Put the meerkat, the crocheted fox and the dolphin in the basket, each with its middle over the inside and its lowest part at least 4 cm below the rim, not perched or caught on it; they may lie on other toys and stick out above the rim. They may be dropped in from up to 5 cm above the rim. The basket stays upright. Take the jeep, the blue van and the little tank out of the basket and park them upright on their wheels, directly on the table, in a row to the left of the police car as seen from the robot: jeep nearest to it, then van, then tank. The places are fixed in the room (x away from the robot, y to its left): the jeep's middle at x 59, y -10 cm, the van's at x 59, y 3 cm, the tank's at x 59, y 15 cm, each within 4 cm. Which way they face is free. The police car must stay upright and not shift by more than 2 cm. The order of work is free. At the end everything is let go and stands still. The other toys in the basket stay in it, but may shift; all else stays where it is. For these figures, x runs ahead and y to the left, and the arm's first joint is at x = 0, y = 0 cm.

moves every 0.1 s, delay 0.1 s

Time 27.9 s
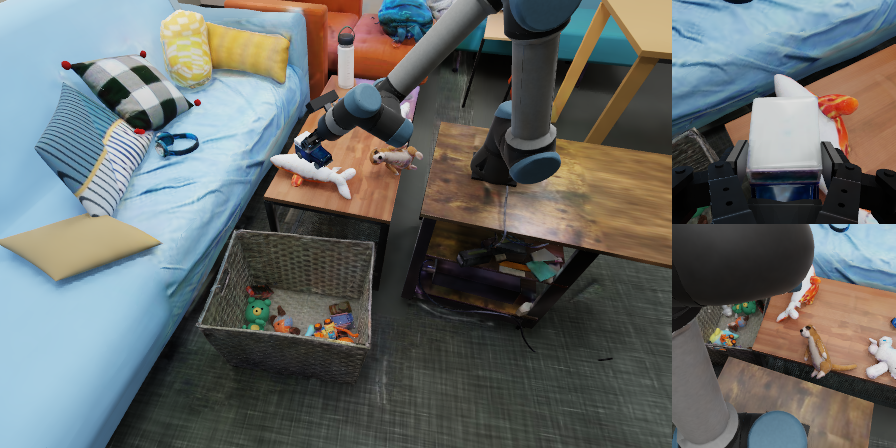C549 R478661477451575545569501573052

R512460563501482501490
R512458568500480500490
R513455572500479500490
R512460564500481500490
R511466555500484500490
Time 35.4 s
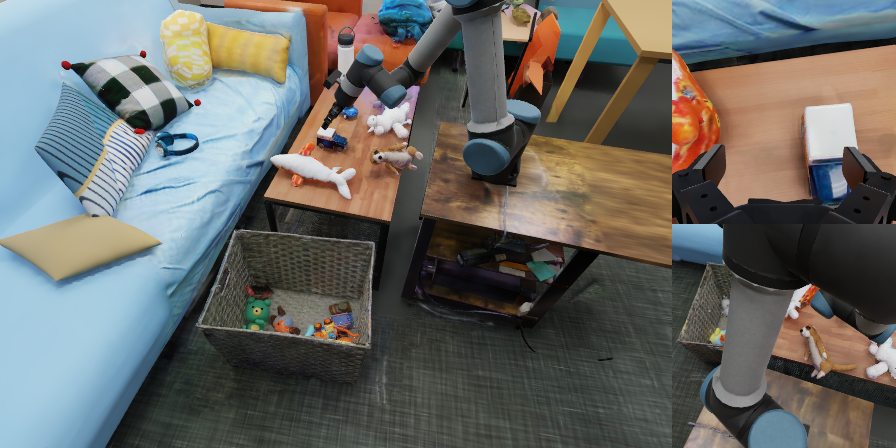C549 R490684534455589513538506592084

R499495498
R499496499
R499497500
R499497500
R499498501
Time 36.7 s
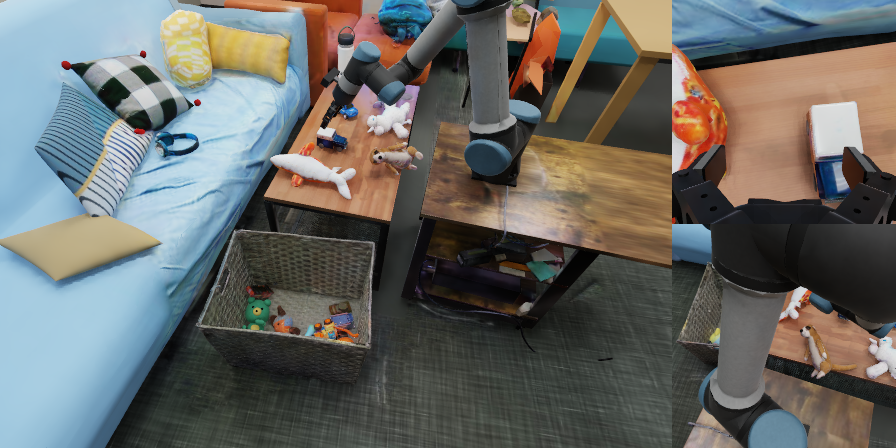C549 R488683531459590511540507592084

R483523433488505478500
R484524420488506474500
R489521413489507471500
R494517413492506471500
R499513422495506473500
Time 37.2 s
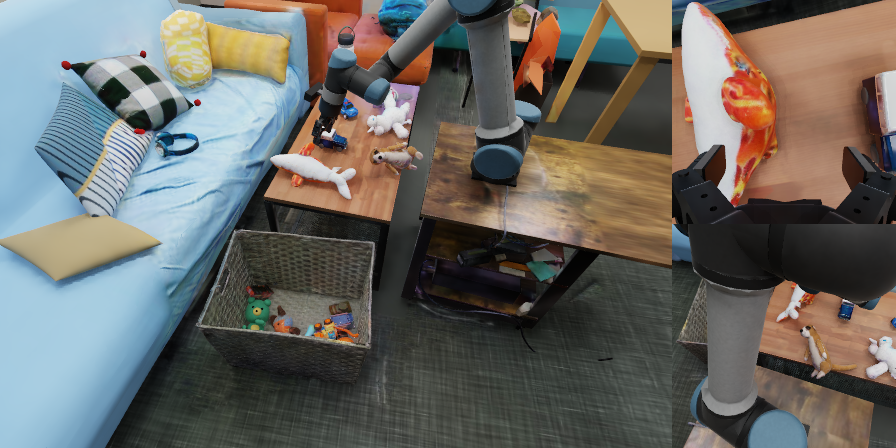C549 R484688513479598503546507589084

R502509439497504479500
R503506459499503486500
R503504475499501491500
R502503487500501495500
R502503493
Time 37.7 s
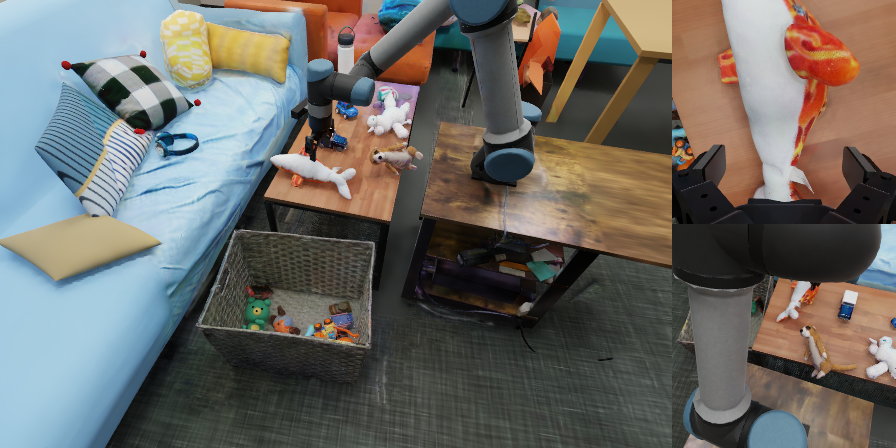C549 R484690496499600500550501587084

R501503497
R501503498
R501503499
R501502499
hold
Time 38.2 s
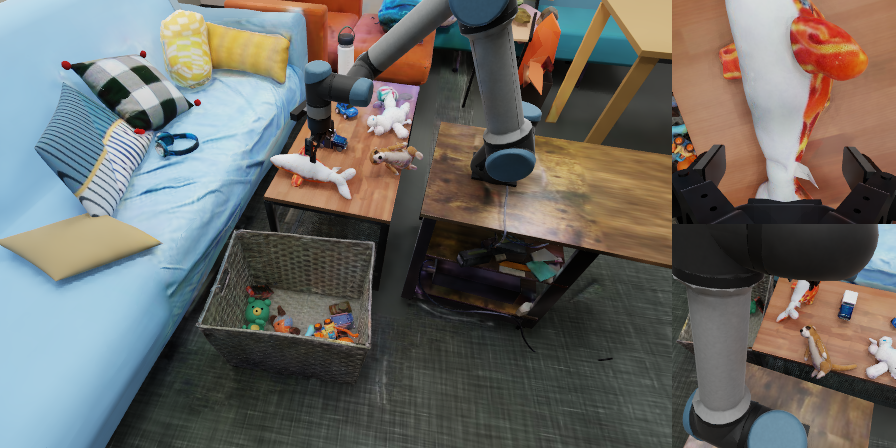C549 R484691495500600500550500586084

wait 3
R500505501
R500510501
R500515501
R501519501
R501521500
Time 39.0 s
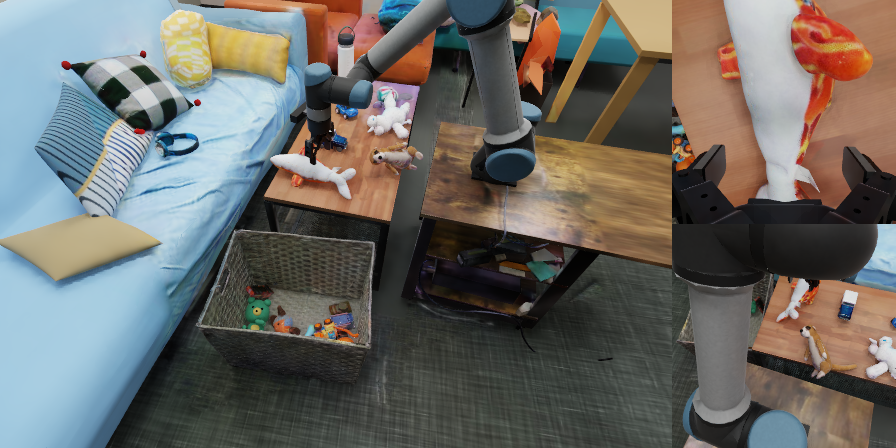C549 R484693495500600500550500586084

R501522500
R501523501
R501523501
R501523501
R501523501
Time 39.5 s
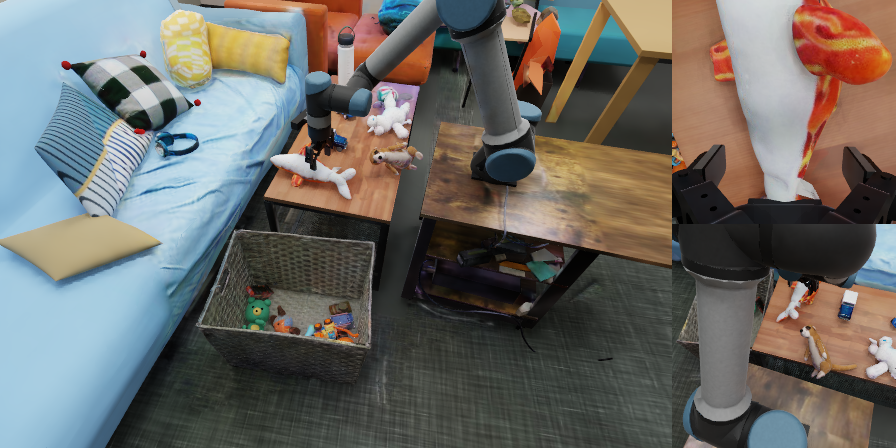C549 R484700495500600500550500586084

R501523501
R501523501
R501523501
R501523501
R501523501
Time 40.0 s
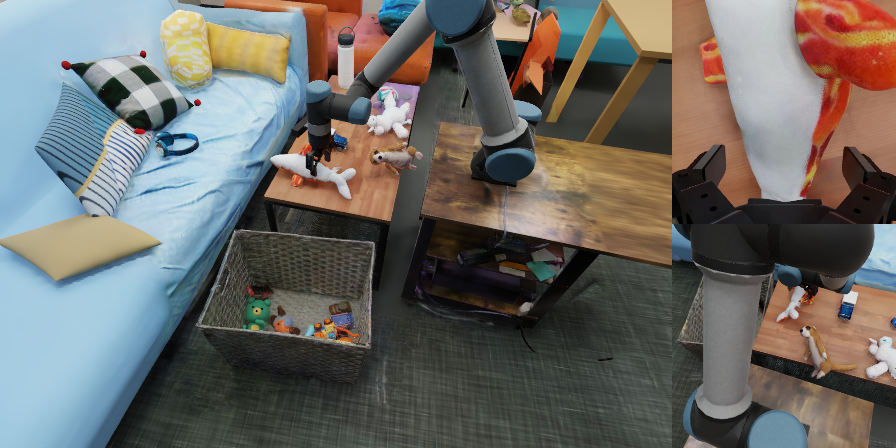C549 R484707495500600500550500586084

R502523501
R502520501
R502517501
R501512501499500500460
R501508501499500500460
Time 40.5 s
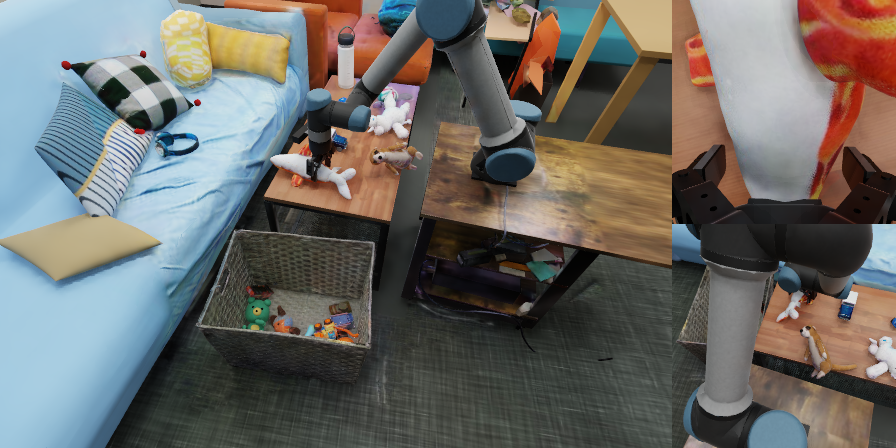C549 R484712495500600500550500586084

R501504501499500500460
R501502501
R501501501500500500460
R501501500500500500460
R501501500500500500460
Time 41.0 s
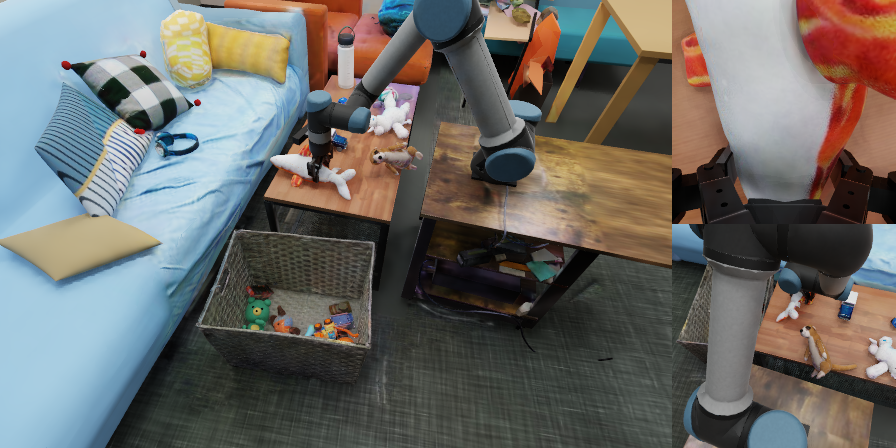C549 R484713495500600500550500586062

R501501500500500500460
hold
R502501500
R502501500
R502501500
R502501500
R502501500
R502488500
R502474500
R501456494500502499490
R500442487500505499490
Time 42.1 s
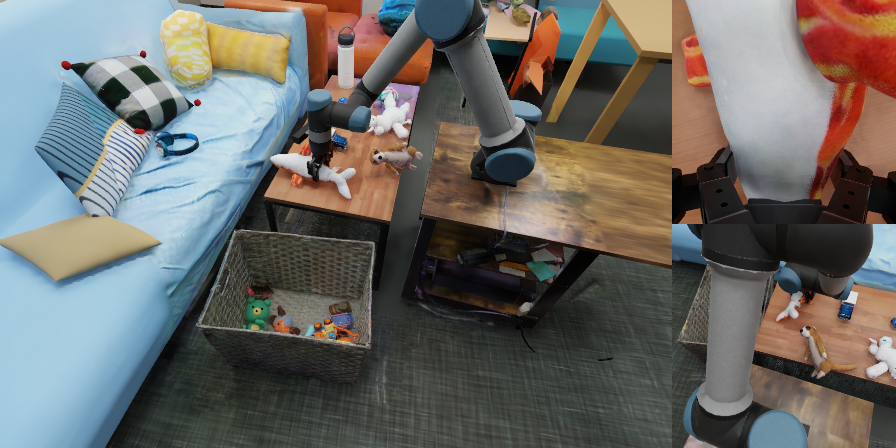C549 R484710495500600500550500586062

R498440476499513500490
R497443466499520500490
R496449457498525500490
R495454450498529500490
R494457446498531500490
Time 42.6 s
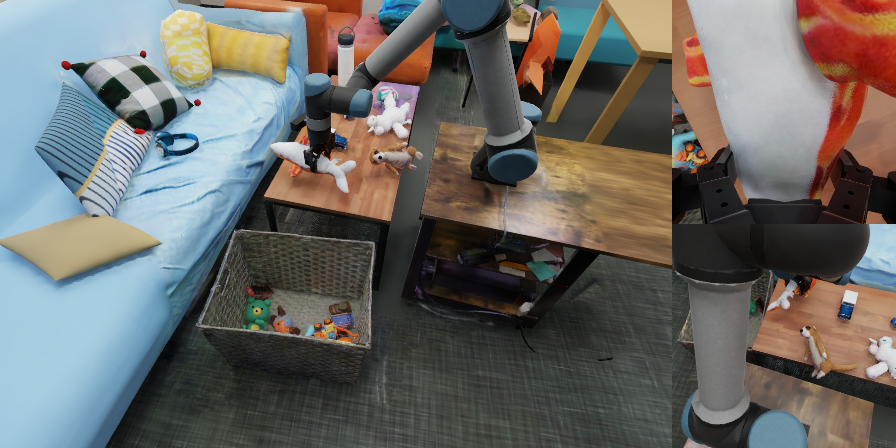C549 R484696487501600499562500578062

R494458443498532500490
R494459442498532500490
R494459441498532500490
R494460441498532500490
R494460441498532500490
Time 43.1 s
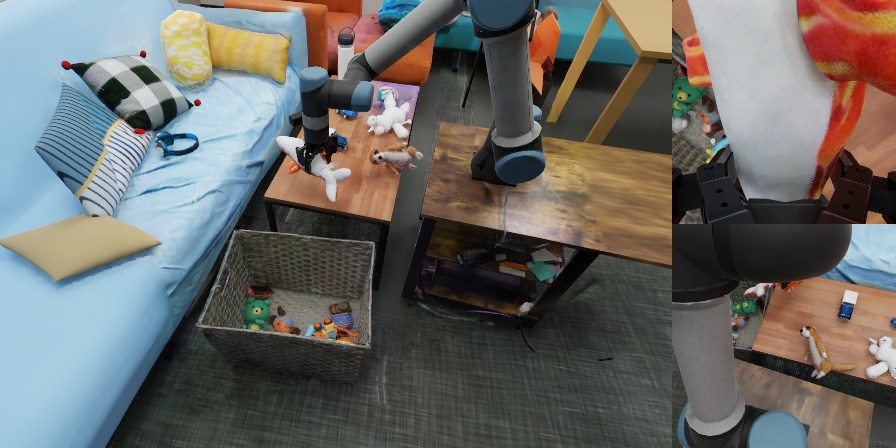C549 R483685471501600496584501554062

R494460441498532500490
R495460441498532500490
R495460441498532501490
R495460441498532501490
R495460441498532501490
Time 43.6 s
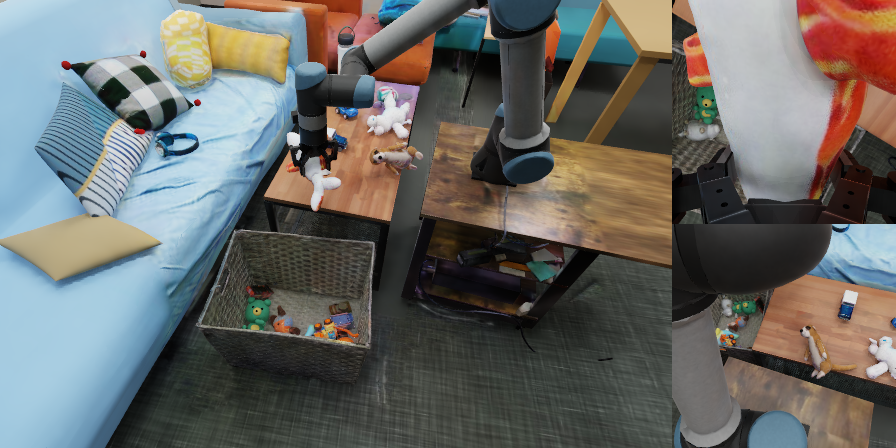C549 R482673452500600494598501520062

R495459441497532500490
R495459441497533500490
R495459441497533500490
R495459441498533500490
R495460441498532500490
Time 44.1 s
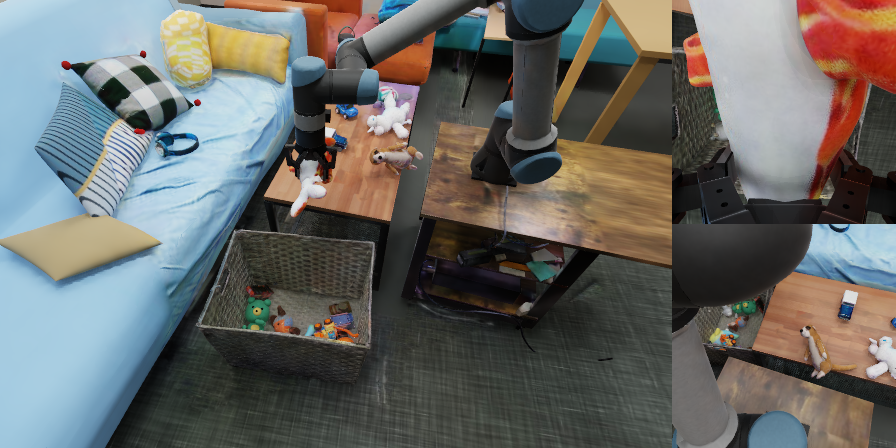C549 R480662434498600492599501486062

R495461443498531500490
R495462444498530500490
R496467453498526501490
R497472460498521501490
R498480473499514501490
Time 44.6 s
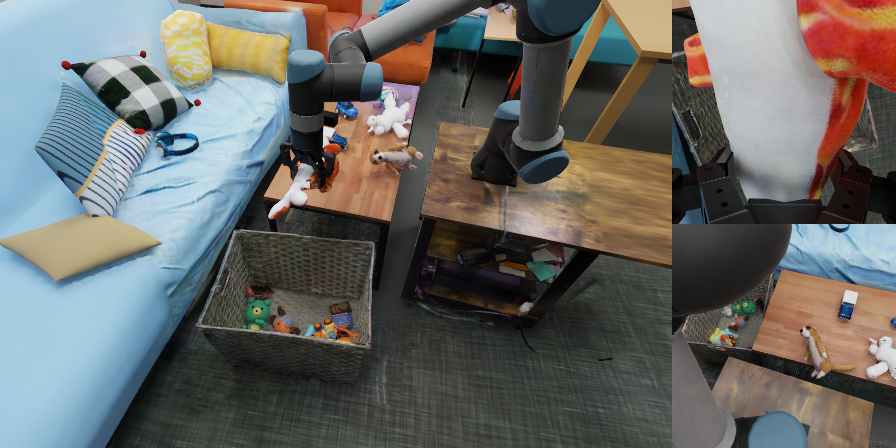C549 R479653420496600492591500459062

R499487483499509500490
R499491490499505500490
R499495495
R500497497
R500498498
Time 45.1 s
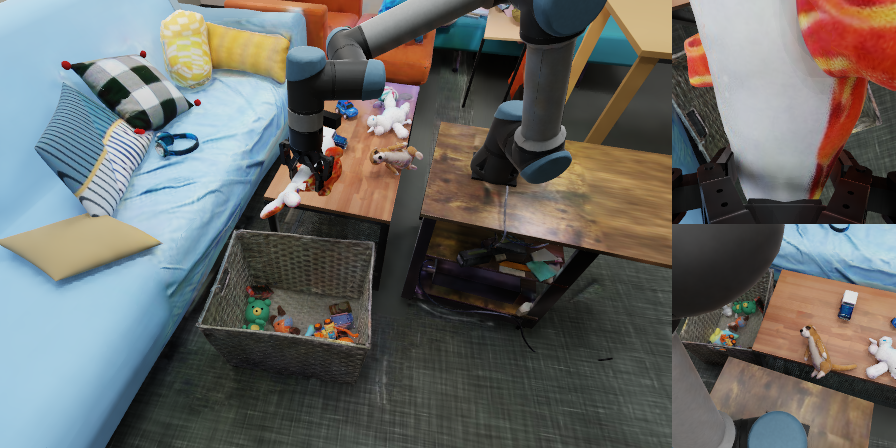C549 R479650415495599491587500450061

R500498498
R500498499
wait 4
R496503499
R486511497
R470526493499501501490
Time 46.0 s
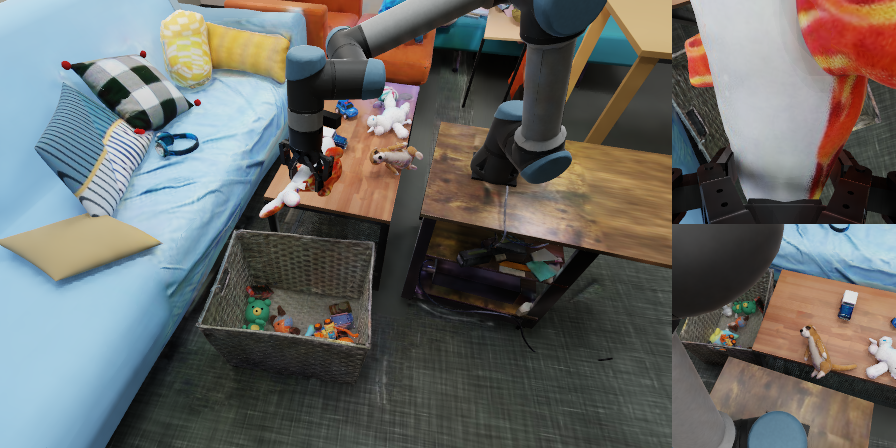C549 R478649414495599491586500450061

R452545489498502502490
R434567485497503503490
R421589481496504503490
R435576484497503503490
R431593483496504503490
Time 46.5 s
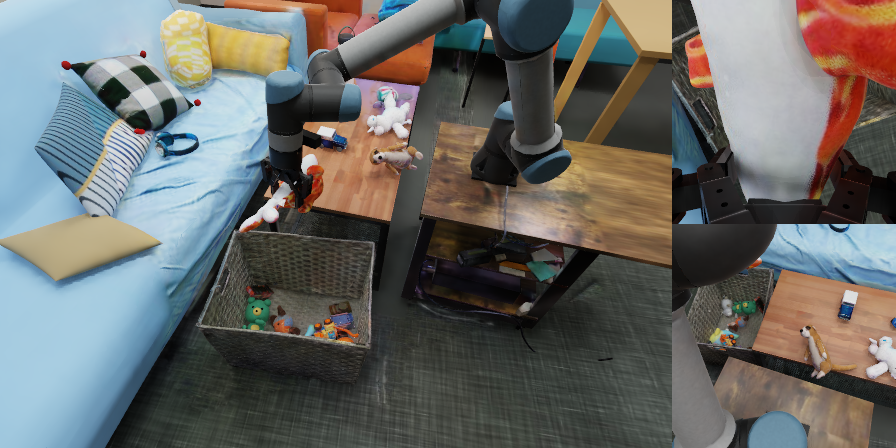C549 R461666410492599488585500448062

R429611482495504503490
R444593485496503503490
R441613484495504503490
R443631484495504503490
R456609488496504503490
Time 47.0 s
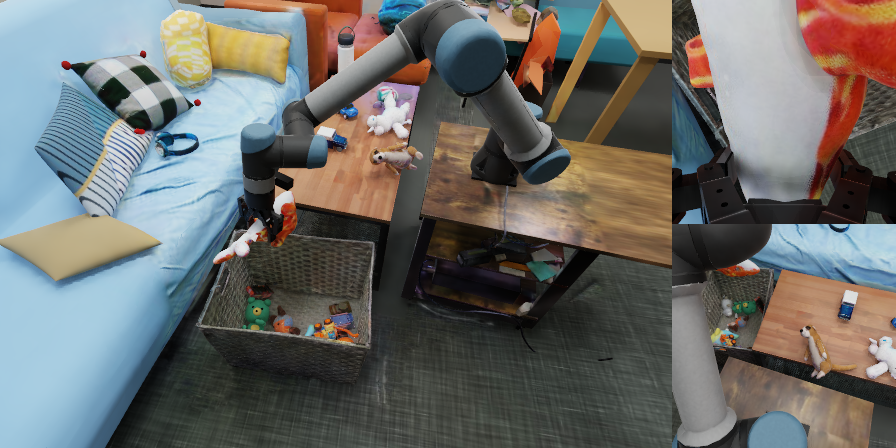C549 R443695405489598484583501445062

R459627487496504503490
R466639488495504503490
R476613491496503502490
R482625491496503502490
R490628493496504502490
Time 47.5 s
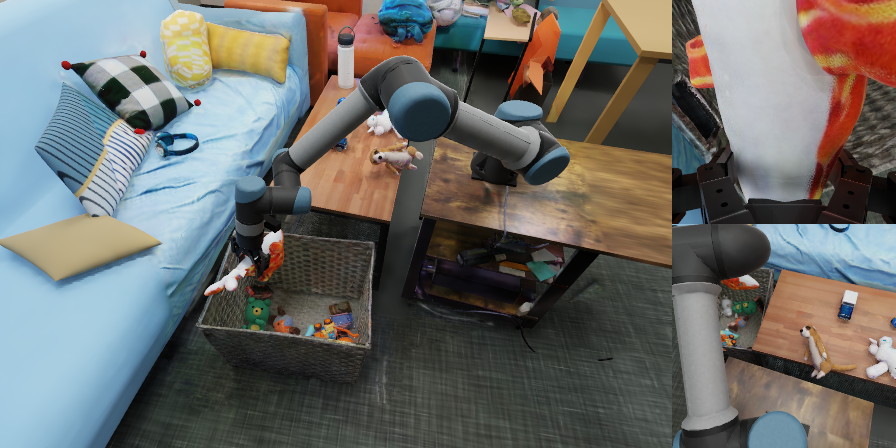C549 R432728401485597480582501442062

R495602495497503502490
R500605496496503502490
R505599497496503502490
R507591497497502502490
R508574499497502501490
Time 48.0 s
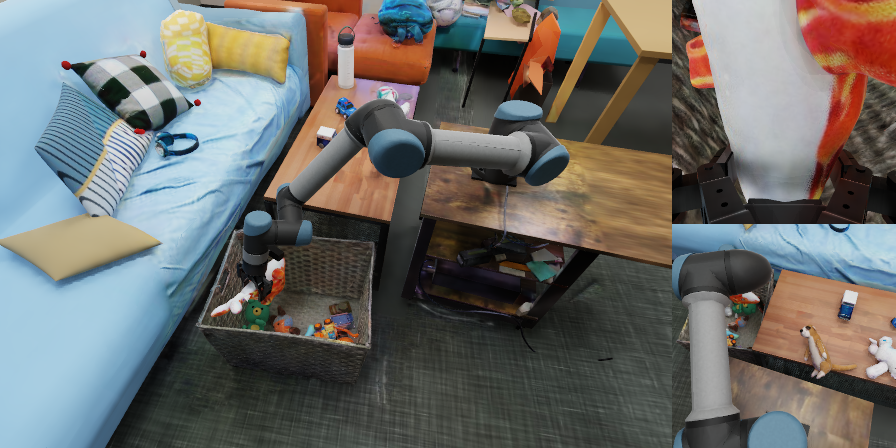C549 R430762399482596477580500440062

R507551500
R505532501
R503518501
R502511502
R502507502
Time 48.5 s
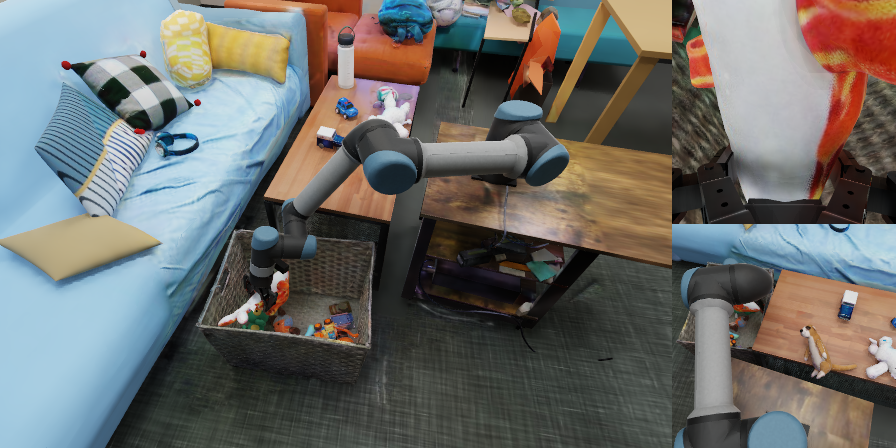C549 R432774398481595475579500439061

R501505502
R501504502
R501503502
R501501502
R500500501
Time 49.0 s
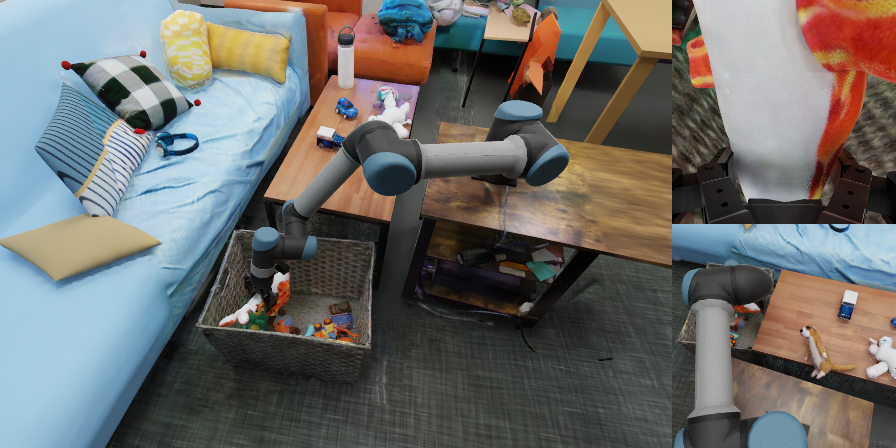C549 R432775398481595475579500439061

hold
hold
hold
R501499499500500500524
R501500499500500500524
R500499499500500500524
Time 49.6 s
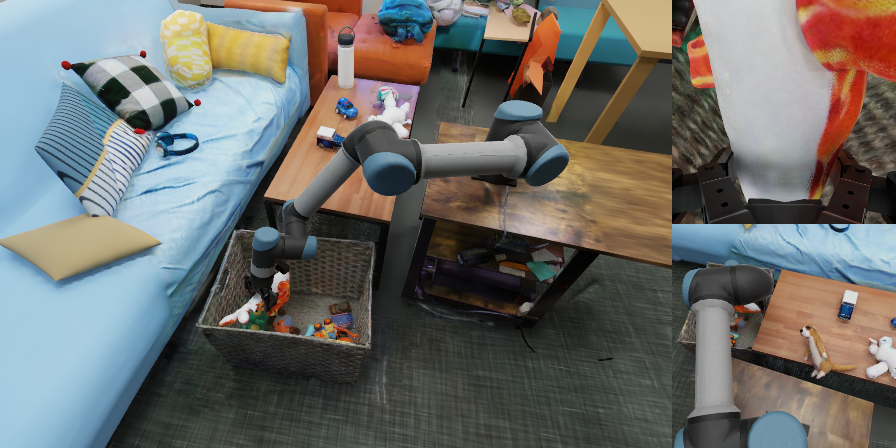C549 R432775399481595475579499438061

R500499499500500500524
R499499499500500500518
hold
hold
hold
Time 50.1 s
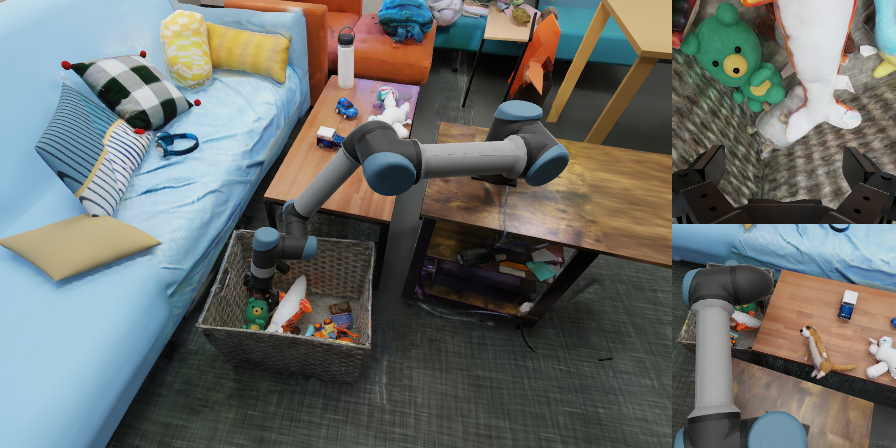C549 R432776399482595475579499438085

hold
hold
hold
hold
hold
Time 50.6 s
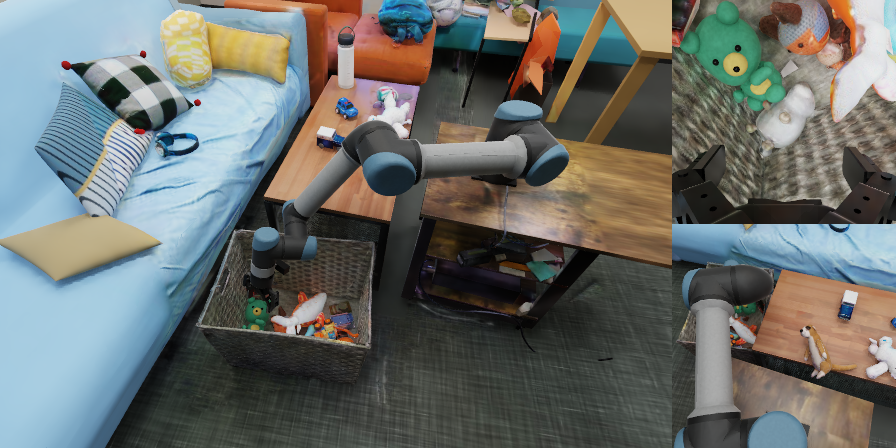C549 R432775398481595475579499438085

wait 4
R510509502503500498500
R536531505510500490500
R574559512521500480500
R618584523534498469500
R606574521530498473500
R632577533538494468500
R601554527529495476500
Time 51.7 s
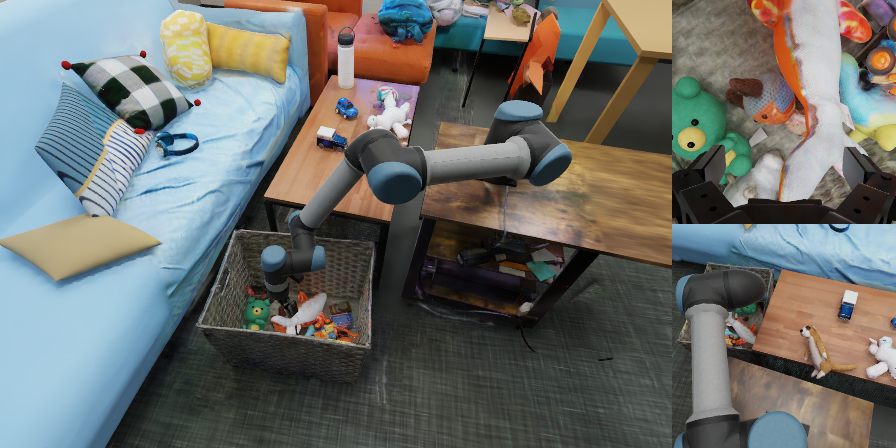C549 R456793403503600500579497439085

R620552538536491472500
R592536531528492479500
R604532540533489476500
R601524542533487477500
R588518539529487480500
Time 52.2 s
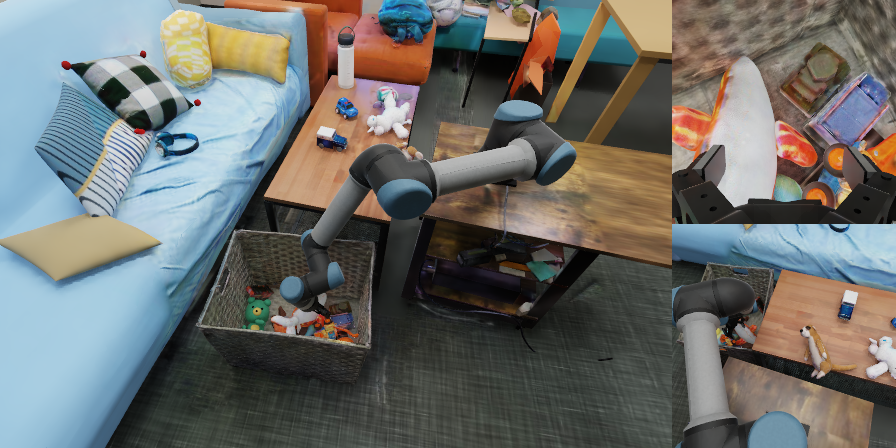C549 R483805412524592530583497444085

R565512529521490485500
R542507519514493490500
R524505511507496495500
R514504507504498497500
R509503504
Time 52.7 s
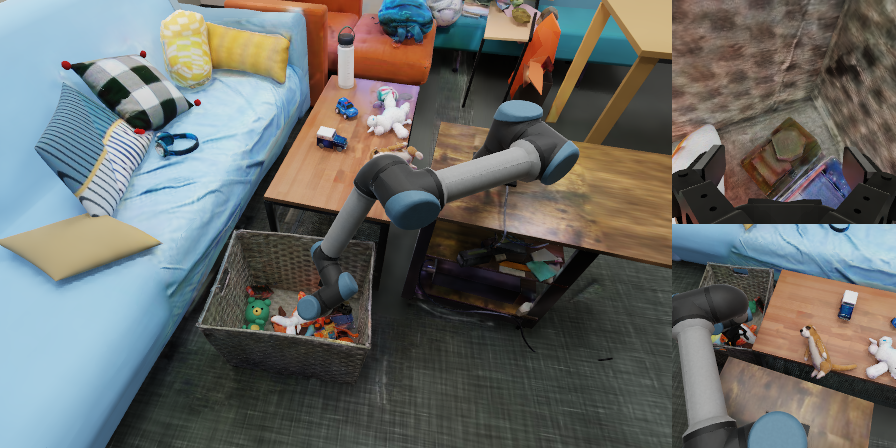C549 R500807420532580551587496451085

R506503503
R505503502
R503502501
R502501501
hold
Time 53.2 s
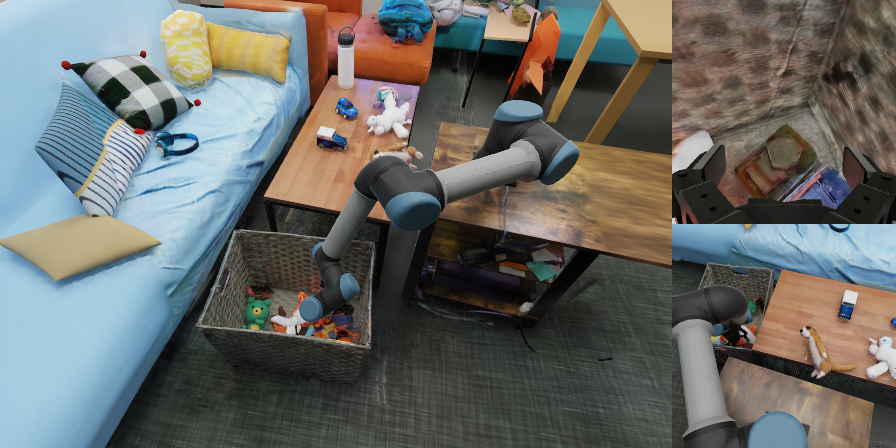C549 R502808421533579553588496452085

hold
hold
R498499499
R498499499
R498499499
R498499499
R498499499
R498499499
R498499499
R498499500
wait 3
R500504502500500500478
R501508503500500500478
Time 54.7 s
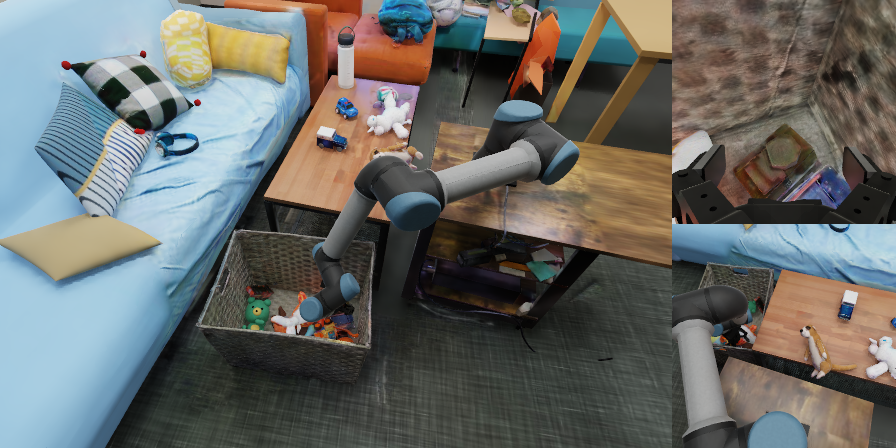C549 R502808421533579552588496452085

R502513504500500500467
R503517505500500500468
R505520506500500500482
R505521507500500500489
R506521508
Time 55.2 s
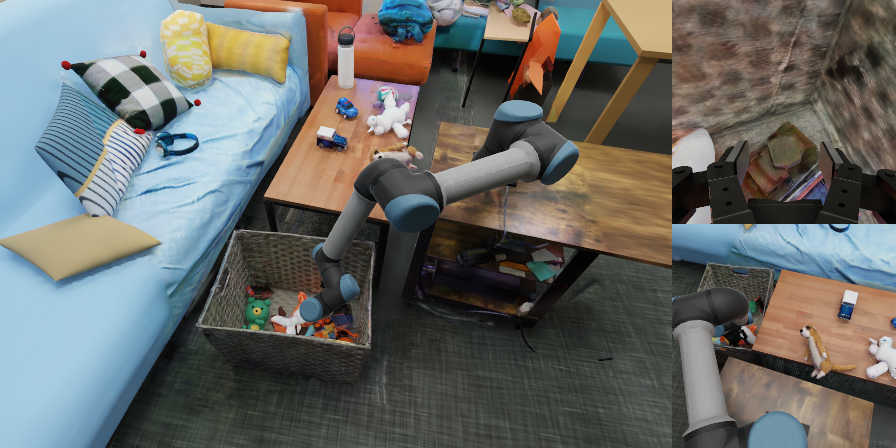C549 R502811421532579552588496452052

R506522508
R507522508
R507523508
R508523508
R508523507
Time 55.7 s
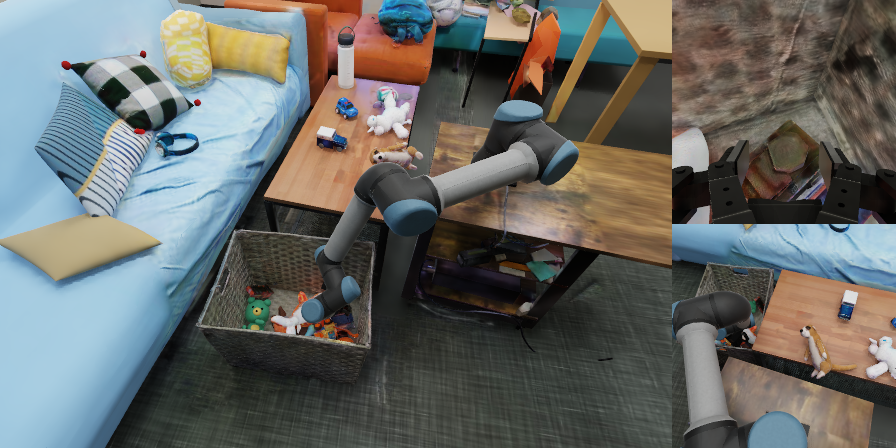C549 R503817423532579552587496452052

R508523507
R508522507
R507519507
R506516506
R505512505
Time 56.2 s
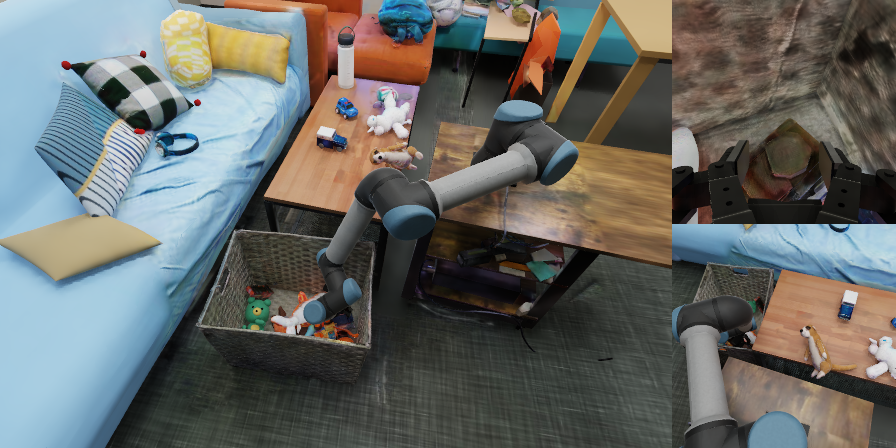C549 R504822424532579552587496452052

R505509504
R504506503501500499460
R504505503501500499460
R504504502501500499460
R504504502
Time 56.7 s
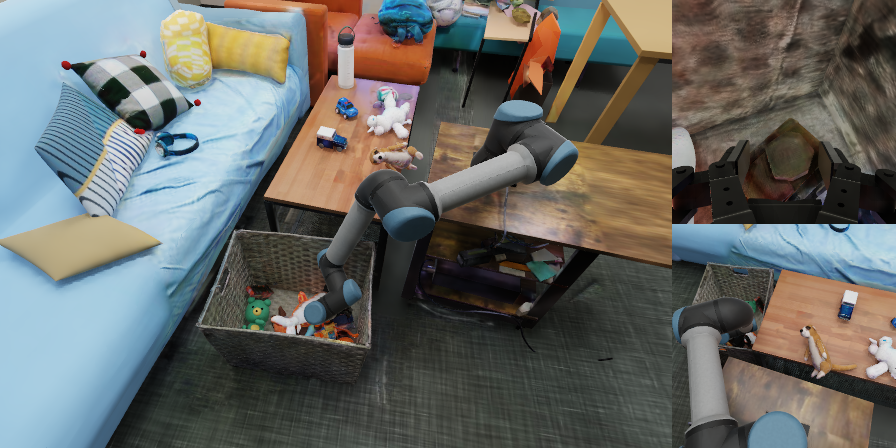C549 R504824425532579552587496452044

R504503502500500499463
R504501501500500499466
R504501501500500499466
R504501501500500500466
R504501501
R504501501
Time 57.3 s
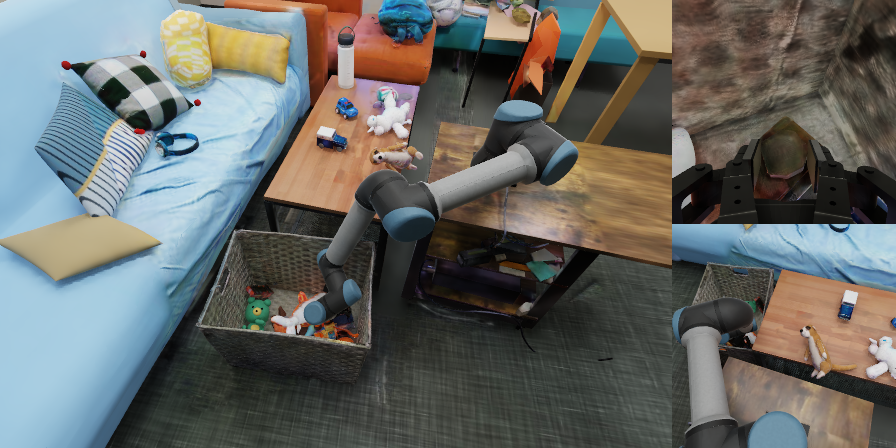C549 R504824425532579552588496452034

R504501501
R504501501
R504501501
R504501501
R503491503
R503482505
R502473507
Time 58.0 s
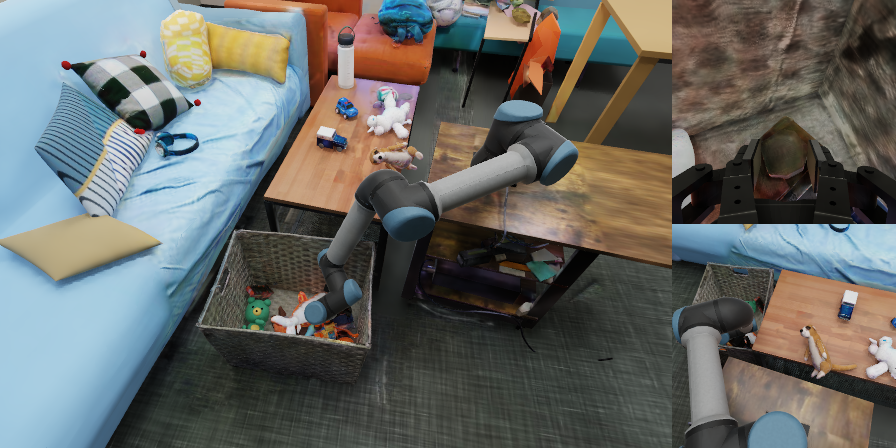C549 R505823425532579552588496452034

R499466508
R498458507
R497453506500501500490
R498438504500503500490
R498426503500504500490
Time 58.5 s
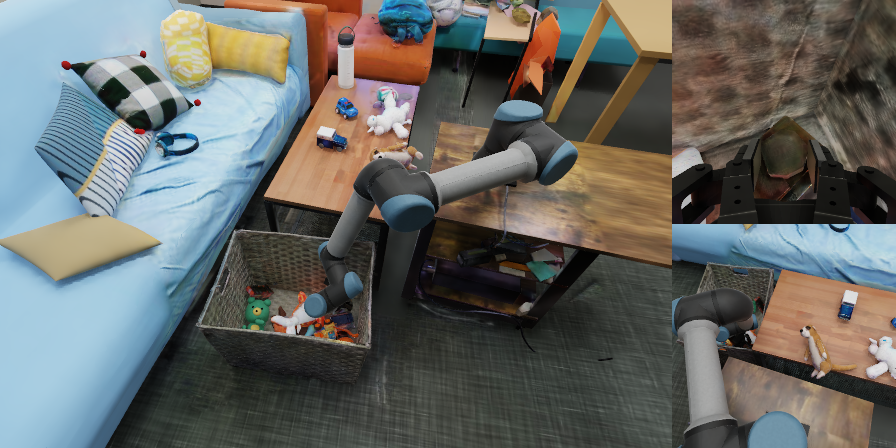C549 R505812428533579552587496451034

R498414502500505500490
R499407501500505500490
R499426500500504500490
R500424500500504500490
R500421500500505500490
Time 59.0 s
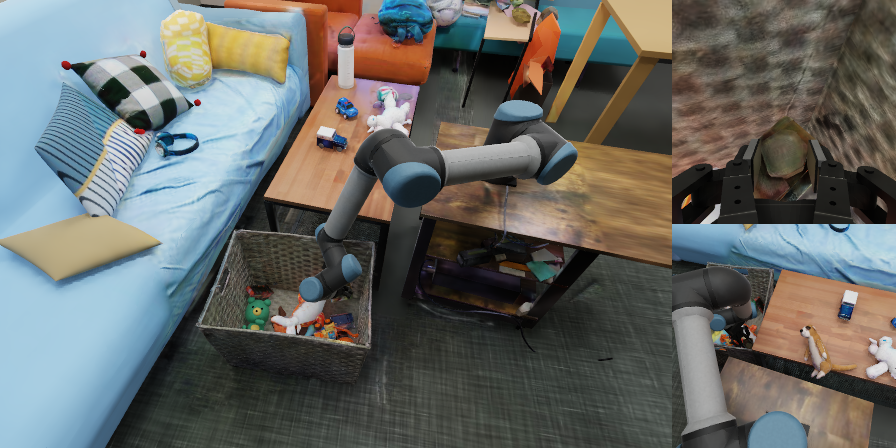C549 R505791428535579551585496448034

R500414499500505500490
R500407499500506500490
R501426499500504500490
R501424500500504501490
R501421500499504501490
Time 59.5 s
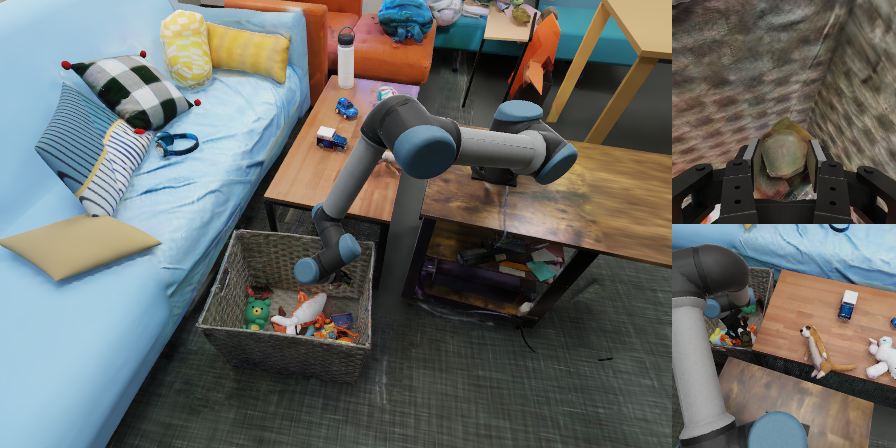C549 R504767428538578549583496444034

R501414500499505501490
R500407500499505500490
R501426500500504500490
R500424503500504500490
R499422505500505500490
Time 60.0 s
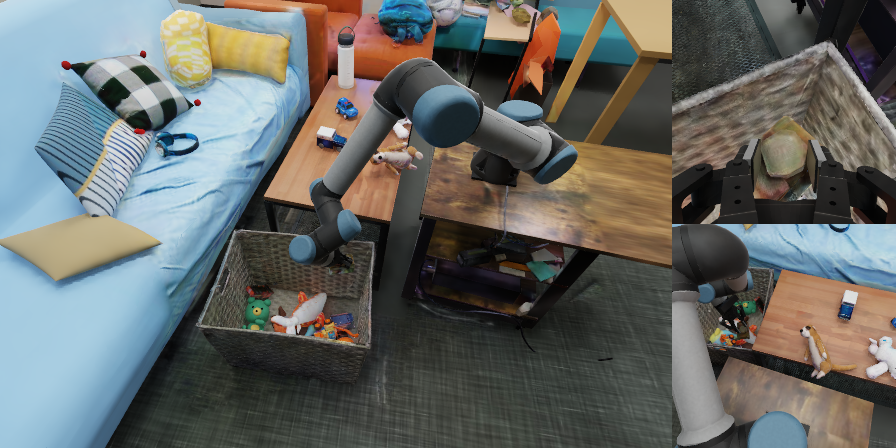C549 R504743428539579547580496440034

R497415509500505500490
R496409513500506500490
R497428511500505500490
R495429515500510500490
R494429519500516500490
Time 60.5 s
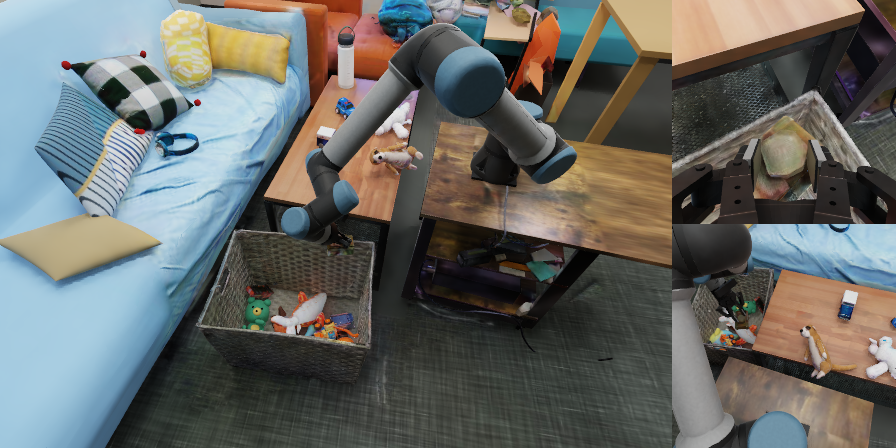C549 R503720431542578546577496436034

R492429524500522501490
R489428528500526501490
R489437527500524501490
R490446525500522501490
R492462518499515501490
